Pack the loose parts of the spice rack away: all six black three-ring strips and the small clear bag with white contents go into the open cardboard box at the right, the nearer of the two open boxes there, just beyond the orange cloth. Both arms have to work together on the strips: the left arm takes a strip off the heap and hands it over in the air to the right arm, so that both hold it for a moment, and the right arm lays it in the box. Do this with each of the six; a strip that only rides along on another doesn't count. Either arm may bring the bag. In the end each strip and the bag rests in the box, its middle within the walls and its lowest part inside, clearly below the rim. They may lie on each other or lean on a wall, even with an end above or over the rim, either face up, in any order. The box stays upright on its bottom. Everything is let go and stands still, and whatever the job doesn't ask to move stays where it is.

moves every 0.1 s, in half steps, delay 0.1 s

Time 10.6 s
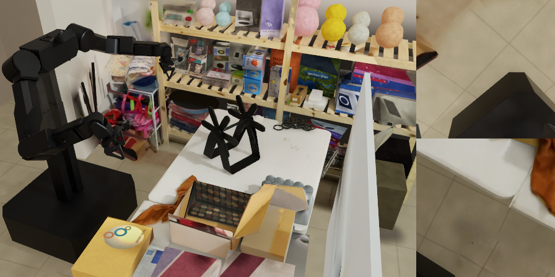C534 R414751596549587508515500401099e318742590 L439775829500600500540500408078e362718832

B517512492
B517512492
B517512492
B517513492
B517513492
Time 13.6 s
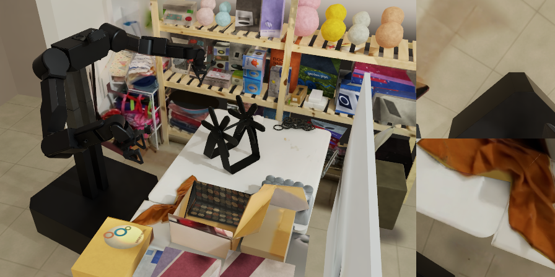C534 R436751588550587501503500400099e340742595 L489775817500600500528500404078e412718829

B517512492
B517512492
B516512492
B516513492
B516513492
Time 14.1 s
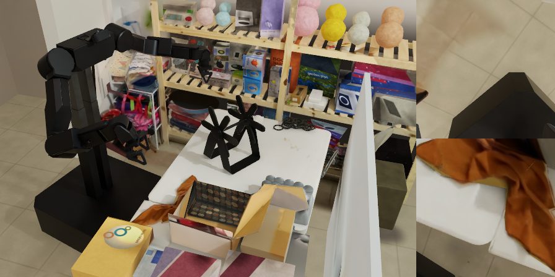C534 R440751587550587500501500400099e344742595 L498775814500600500526500403078e422718828

B516513492
B517513492
B517512492
B517512492
B517512492
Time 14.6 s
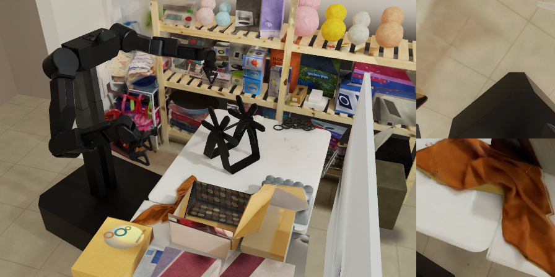C534 R444751585550587499498500400099e348742596 L506775811500600500524500403078e430718827

B517513492
B516513492
B516513492
B516513492
B516512492
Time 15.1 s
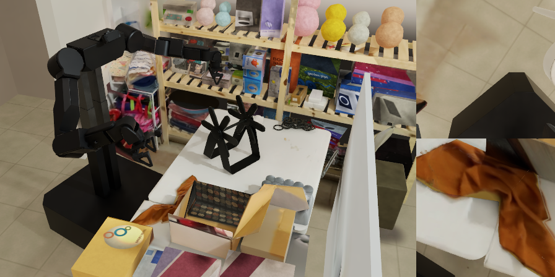C534 R447751584550587498496500400099e352742596 L514775808500600500522500403078e439718825

B517512492
B517512492
B517513492
B517513492
B516513492
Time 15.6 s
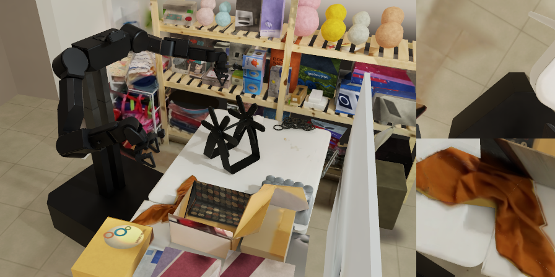C534 R450751582550587497494500400099e355742596 L522775805500600500520500402078e447718824

B516513492
B516513492
B517513492
B517512492
B517512492
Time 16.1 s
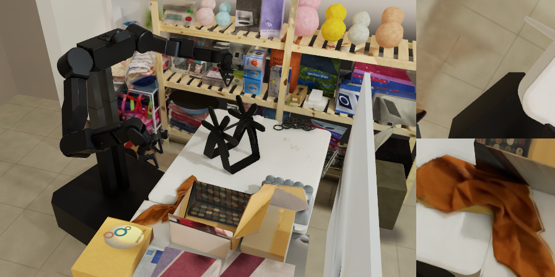C534 R454751580550587496492500400099e359742596 L530775802500600500518500402078e455718822

B517512492
B516513492
B516513492
B516513492
B516513492
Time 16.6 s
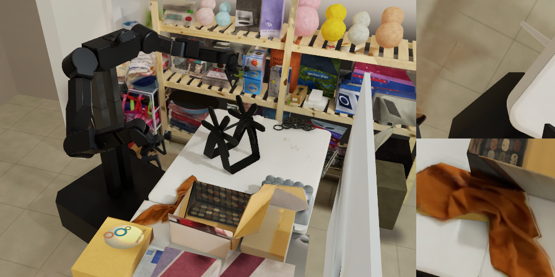C534 R457751578550587495490500400099e363742596 L538775798500600500516500401078e464718820

B517513492
B517513492
B517513492
B517513492
B516512492
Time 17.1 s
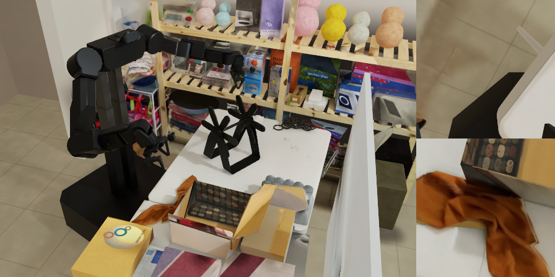C534 R461751576549587494488500401099e366742596 L546775795500600500514500401078e472718818

B516512492
B516512492
B516513492
B516513492
B517513492
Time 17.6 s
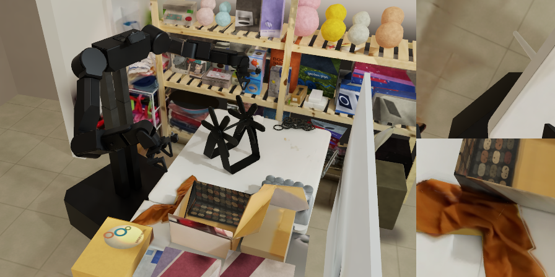C534 R464751574549587493486500401099e370742596 L554775791500600500512500401078e480718816

B517513492
B517513492
B516513492
B516513492
B516513492
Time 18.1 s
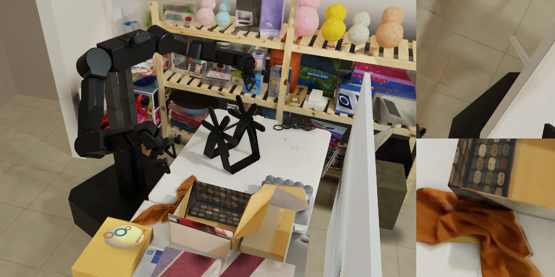C534 R467751572549587492484500401099e374742596 L562775787500600500510500401078e488718813

B516512492
B516512492
B517512492
B517513492
B517513492
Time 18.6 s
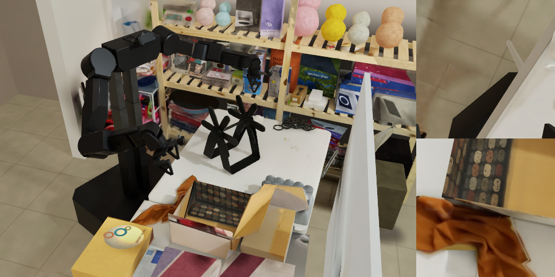C534 R470751570549587491482500402099e377742596 L568775783500600500508500400078e496718811

B516513492
B516513492
B516513492
B516513492
B516513492
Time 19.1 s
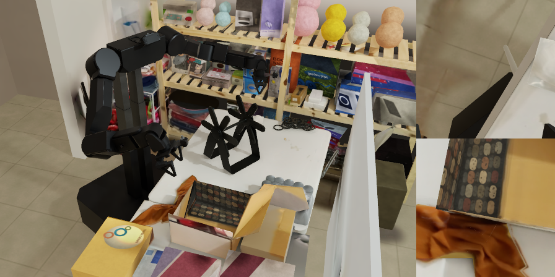C534 R474751568549587490480500402099e381742596 L577775779500600500506500400078e505718808

B516513492
B516513492
B517513492
B517513492
B517513492
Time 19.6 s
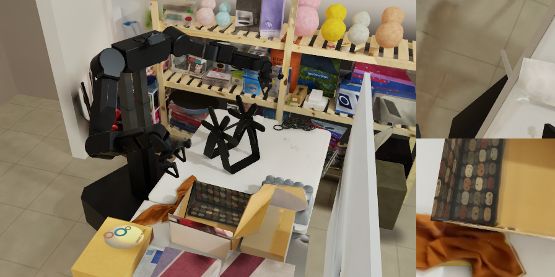C534 R477751566549587489478500402099e385742595 L584775774500600500504500400078e513718805

B516513492
B516513492
B516512492
B516512492
B516512492
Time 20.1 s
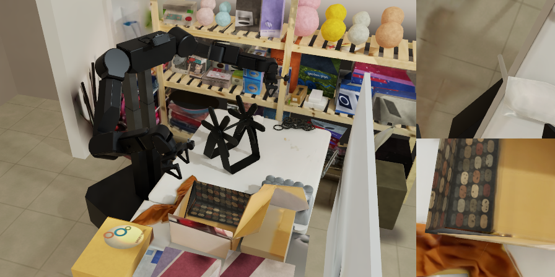C534 R480751564548587488476500403099e389742595 L591775770500600500502500400078e521718802

B516513492
B516513492
B516513492
B517513492
B517513492
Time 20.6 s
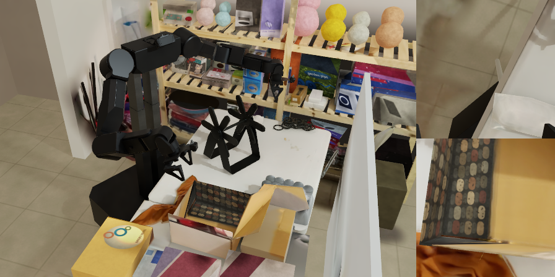C534 R483751561548587487474500403099e392742594 L599775765500600500500500400078e528718799

B517513492
B516513492
B516513492
B516513492
B516513492
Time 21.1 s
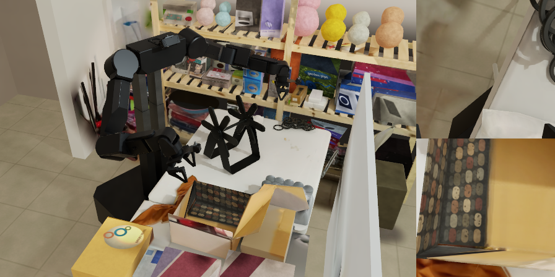C534 R486751559548587486472500404099e396742594 L606775760500600500498500400078e536718795

B516513492
B516513492
B516513492
B516513492
B516513492
